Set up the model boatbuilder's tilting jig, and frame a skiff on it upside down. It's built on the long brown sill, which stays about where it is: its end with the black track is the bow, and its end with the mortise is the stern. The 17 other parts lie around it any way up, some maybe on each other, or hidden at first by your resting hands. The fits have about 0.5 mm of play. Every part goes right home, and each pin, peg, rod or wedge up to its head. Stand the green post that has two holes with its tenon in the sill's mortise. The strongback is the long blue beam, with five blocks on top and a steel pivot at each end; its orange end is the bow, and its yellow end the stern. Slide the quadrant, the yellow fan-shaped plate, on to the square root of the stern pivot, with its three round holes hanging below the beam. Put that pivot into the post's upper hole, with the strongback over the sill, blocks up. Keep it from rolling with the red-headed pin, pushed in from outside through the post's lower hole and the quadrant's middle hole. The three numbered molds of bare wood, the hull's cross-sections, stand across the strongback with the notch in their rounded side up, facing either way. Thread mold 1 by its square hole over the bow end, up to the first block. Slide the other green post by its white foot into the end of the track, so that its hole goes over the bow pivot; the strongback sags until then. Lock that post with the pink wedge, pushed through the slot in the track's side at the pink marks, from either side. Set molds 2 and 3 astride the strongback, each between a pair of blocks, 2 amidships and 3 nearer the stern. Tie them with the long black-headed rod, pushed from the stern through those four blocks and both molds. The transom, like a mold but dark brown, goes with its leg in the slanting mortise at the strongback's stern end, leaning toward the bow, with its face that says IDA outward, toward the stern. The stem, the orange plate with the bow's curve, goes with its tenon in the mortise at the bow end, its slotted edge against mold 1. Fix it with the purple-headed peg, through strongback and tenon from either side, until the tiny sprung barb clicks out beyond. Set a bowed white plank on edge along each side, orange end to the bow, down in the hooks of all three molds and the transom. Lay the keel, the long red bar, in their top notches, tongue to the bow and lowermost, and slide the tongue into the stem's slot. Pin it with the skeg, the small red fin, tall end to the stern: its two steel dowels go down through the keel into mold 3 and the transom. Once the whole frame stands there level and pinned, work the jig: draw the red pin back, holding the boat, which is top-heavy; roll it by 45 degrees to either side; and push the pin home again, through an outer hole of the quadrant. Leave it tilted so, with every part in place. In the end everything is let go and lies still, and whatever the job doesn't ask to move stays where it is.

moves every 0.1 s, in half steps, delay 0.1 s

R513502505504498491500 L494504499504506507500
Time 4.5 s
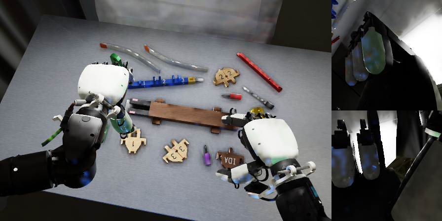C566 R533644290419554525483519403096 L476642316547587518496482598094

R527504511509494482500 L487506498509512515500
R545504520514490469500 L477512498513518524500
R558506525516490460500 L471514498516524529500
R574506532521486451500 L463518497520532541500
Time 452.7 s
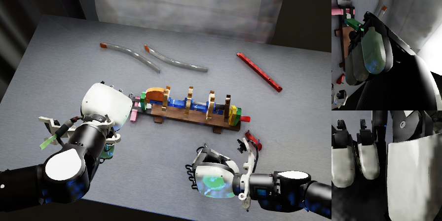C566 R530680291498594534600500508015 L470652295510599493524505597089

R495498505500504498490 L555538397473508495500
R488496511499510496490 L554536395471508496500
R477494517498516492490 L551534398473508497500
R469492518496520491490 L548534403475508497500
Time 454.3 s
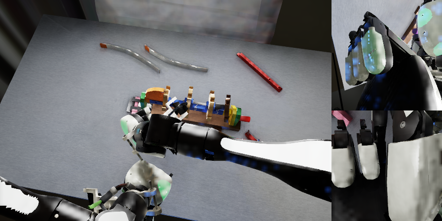C566 R495671312568573509573434483015 L488666256515588456532538587089

R449502492490482451490
R460502494493484455490
R476502501495488464490
R487502509496492472490
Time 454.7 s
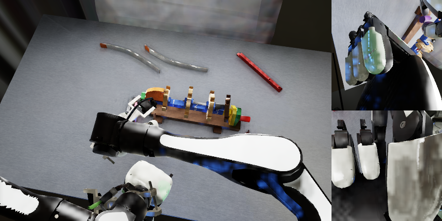C566 R488671312584552515554416493015 L488666256515588456532538587089

R498502521499498486490
R504504528
R506502517
R505502505
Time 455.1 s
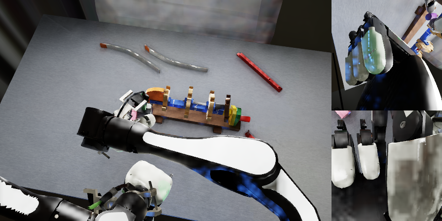C566 R489671317586548515550414493015 L488666256515588456532538587089

R502504498
R499504496
R499504496
R499504496
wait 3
R502502500502500498490
R502502500505502497490
R502502500508502498490
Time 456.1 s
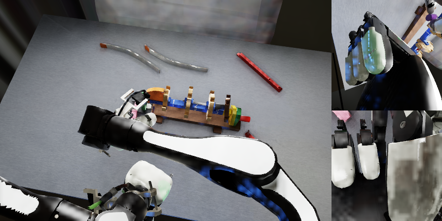C566 R489671316587547515549413491015 L488666256515588456532538587089

R500502502510500498490
R500500502510500498490
R500502502510502498490
R498500502508502498490
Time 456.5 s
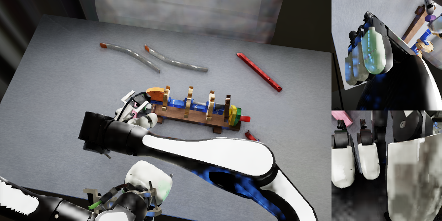C566 R490671317588545517547413485015 L488666256515588456532538587089

R498500502508500498490
R498500502510502498490
R500502502510502498490
hold
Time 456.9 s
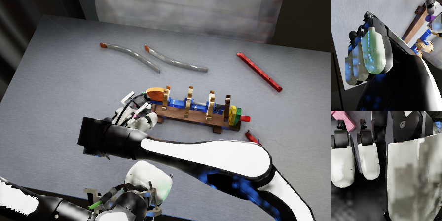C566 R490671317589543518546414479015 L488666256515588456532538587089

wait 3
R498496502
R497494505
R498496502
hold
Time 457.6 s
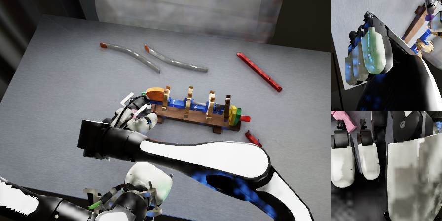C566 R489672317589543518546414479015 L488666256515588456532538587089

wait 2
R500496502498502500490
R498494502
R498494502
hold
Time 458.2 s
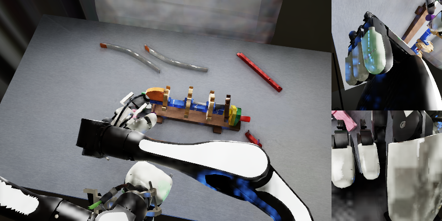C566 R489671317588543517546414479015 L488666256515588456532538587089

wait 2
R502500500
R502498502498500500490
R503498504
R501498504
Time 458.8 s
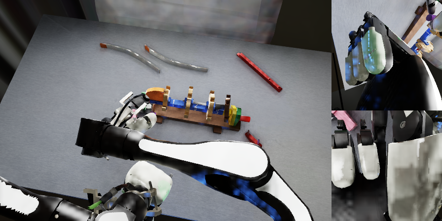C566 R489671317588544517546414480015 L488666256515588456532538587089

R501500506
R501500506
R502500508
R502500508
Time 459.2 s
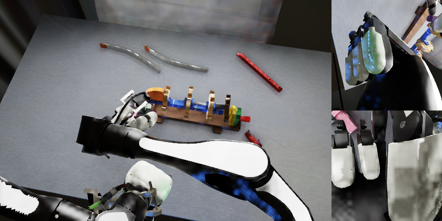C566 R490671318589543517546413480015 L488666256515588456532538587089

R502500510
R502500512
R500500508
R501498504
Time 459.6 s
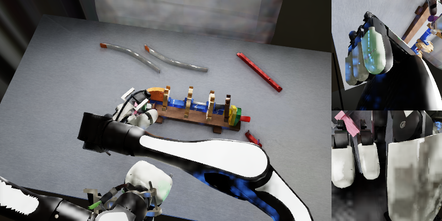C566 R490671320589543517546414480015 L488666256515588456532538587089

hold
hold
R501498506
R500500510
R502500512
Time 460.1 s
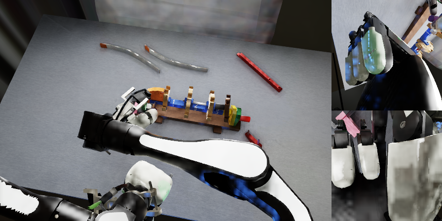C566 R490671320589543517546413480015 L488666256515588456532538587089

R503500514498500500490
R503498516
R501500516
R501500514
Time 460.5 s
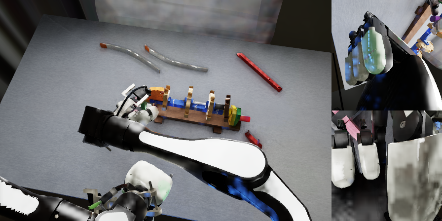C566 R490671323589543516546413482015 L488666256515588456532538587089

R501500516
R501498516
R503498516
R502498512
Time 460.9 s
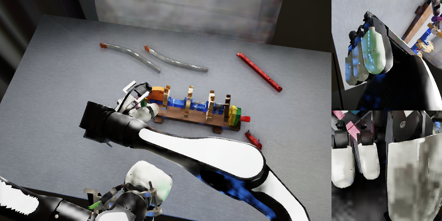C566 R491671325589544516546413482015 L488666256515588456532538587089

R501498506
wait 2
R501498504
R501498506
R501500506
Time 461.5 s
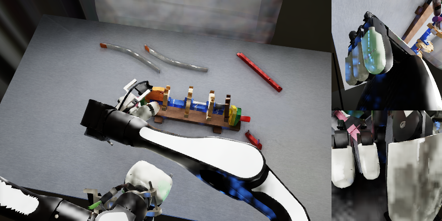C566 R491671325588544516546413481015 L488666256515588456532538587089

R502500508
R501500506
R499498504
R499498504
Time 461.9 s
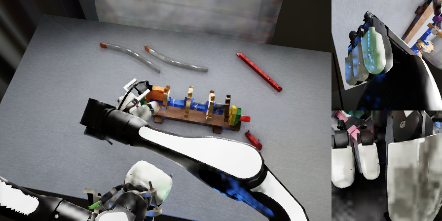C566 R491671326589544516546413482015 L488666256515588456532538587089

R499500504
R501500504
R501498504
R501498504
R501500504
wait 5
R500500502500500500515
R500498502500500500515
R500498502500500500512
R503500493498504500507
R500506488496502499506
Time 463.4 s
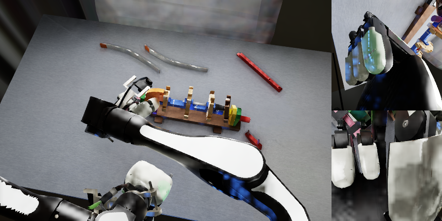C566 R491670328588544518547414481019 L488666256515588456532538587089

R500504490496502499505
R500504492
R501502496
hold
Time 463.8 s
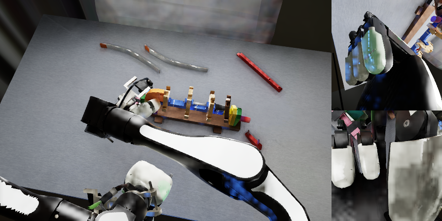C566 R491670327588544517547414481020 L488666256515588456532538587089

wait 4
R489498484
R478494470
R477482458500500508509
R480472453498502519509
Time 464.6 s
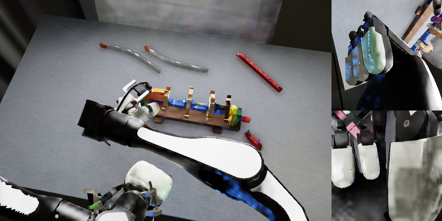C566 R489670321588546514548414481022 L488666256515588456532538587089

R512450459500508531517
R542436467502514540516
R584430483505518546524 L506496517504500499500
R609428494508520549520 L513492536506500499500
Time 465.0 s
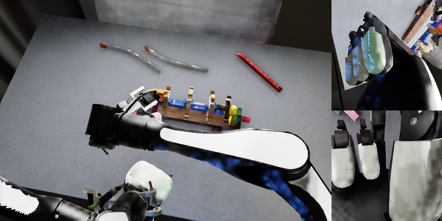C566 R494659313574567505566429475036 L488666256515588456532538587089

R630438507510526551525 L523484563509500496492
R640448515513530553520 L528478580511498494492
R645464520517532552525 L535470601515498491484
R649474523518534551519 L538464619516496491487
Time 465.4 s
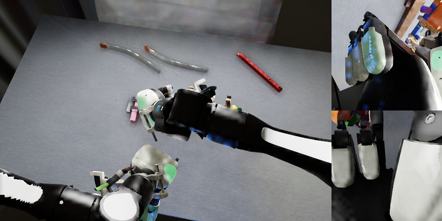C566 R519649316547589500580458457057 L493662270516591462534531589082

R649486521518538549523 L540462631518494490481
R651494519518540547518 L540464637519494492486
R653506510517542542523 L541468635519494492481
R652512504516546538518 L541472635519494492487
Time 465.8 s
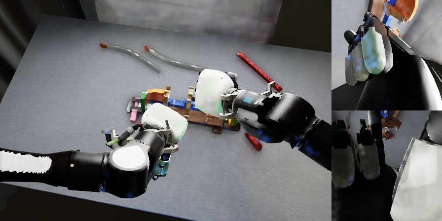C566 R546648320515599504574491434078 L500656295521594475532518593060

R646516497516546531515 L538480637517494494483
R641518492516548527510 L536486640515494495488
R628516489512544520507 L532496640514494497484
R616514487511542512505 L528506639514494499489
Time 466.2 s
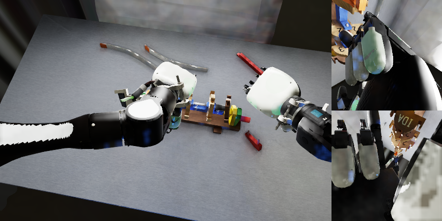C566 R574652318498599512549511414088 L506653325525596487529505596039

R593512487508538509500 L523520636511496502486
R572514482503538514500 L517534635507500505490
R555510487504528507500 L514546630505500503494
R543506491503520504500 L509554627503500504500
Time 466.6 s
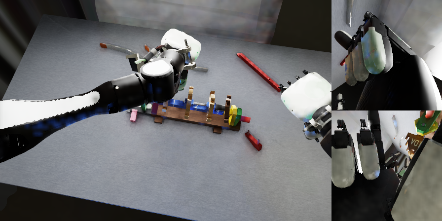C566 R586654316495599515530516406089 L508658348522597493528501596028

R524502495502510502500 L508558611501500506500
R512498498 L509558596501500504500
R504498499 L513552573503502504500
L514548558
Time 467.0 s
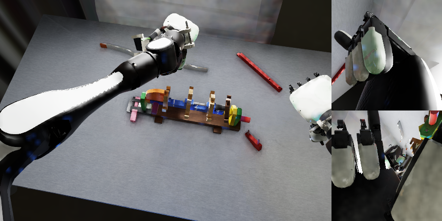C566 R589655315494599516525517405089 L508668367518598494529501596028

L511548536
L512550520502500500500
L509546506
L508542500
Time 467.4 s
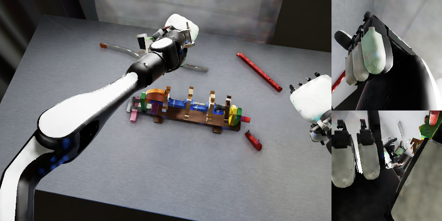C566 R590655315495599516525517405089 L509677373518598495529500596028

L506522499
L502508500
hold
hold
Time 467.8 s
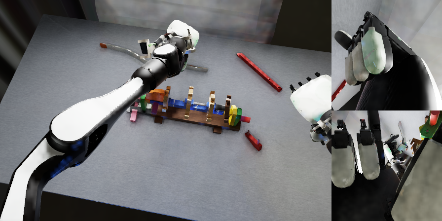C566 R590655315495599516525517405089 L510681372517598494530500596028

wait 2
L502510502
L504520501502502498500
L504526499
L500528498
L500520498
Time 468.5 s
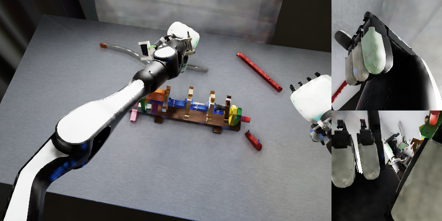C566 R590655315495599516525517405089 L510685373519598495530499595028

L502514498
L502510500
L502508500
L500506498498500502474
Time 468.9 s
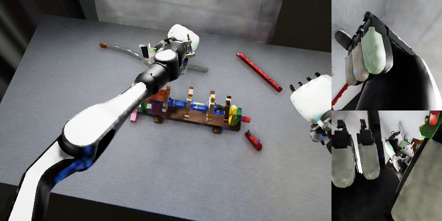C566 R590655315495599516525517405089 L511686373518598495531499595022

L500504498498500502474
L502502500500500498486
hold
hold
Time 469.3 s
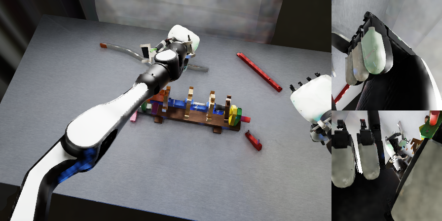C566 R590655315495599516525517405089 L511686373518598495531499595003

hold
L498496498
L498494498
L498484500
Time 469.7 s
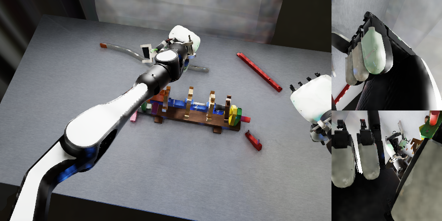C566 R590655315495599516525517405089 L512686372518598494532500595003

L495476503
L495468505
L495466507
L497472505
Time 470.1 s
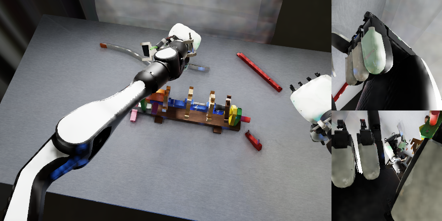C566 R590655315495599516525517405089 L511682372518598494532500595003

L497480505
L496488503
L498492502
L498494502
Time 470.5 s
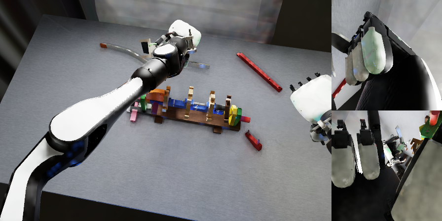C566 R590655315495599516525517405089 L511680372518598494532500595003

L499494504
L499494504
L499496504
L498496502
hold
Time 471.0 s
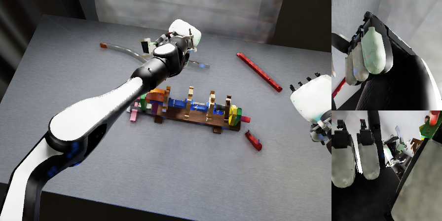C566 R590655315495599516525517405089 L511680372518598494532499595003

hold
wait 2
R491504496498504509500 L502492491498496502500
R480506490495506517500 L504484481496494503500
R464510481489510529500 L511468465496494503500
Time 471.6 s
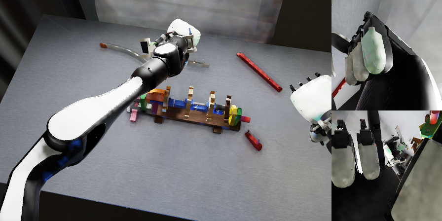C566 R587656314487598514520517404089 L511678370517598494528501596003

R456514476486512533500 L515458452495494505500
R443518469480518545500 L515442432497490507500
R433520462478520551500 L516430415499486506500
R425520460475522556500 L515424401501488506500
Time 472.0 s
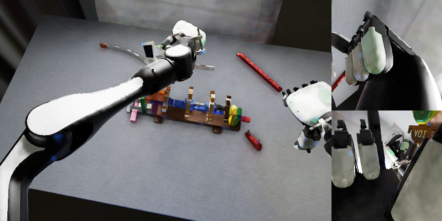C566 R576659307456590505503507400089 L514666356514599493519504598003

R426520458472522553500 L514422395503488504500
R424520456470524553500 L511424392505490503500
R420520455468524553500 L510426388507492503500
R418520455466524552500 L510438388509494502500
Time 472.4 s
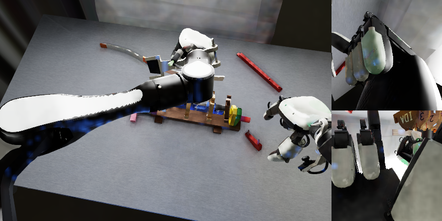C566 R563662300429570500487487402089 L516653338512599497512501599003

R420520455465524550500 L511450390508496500500
R420518457465524548500 L511484402504502499500
R426518458466520542500 L513510412503508495500
R433514462467520537500 L509536445500510492500
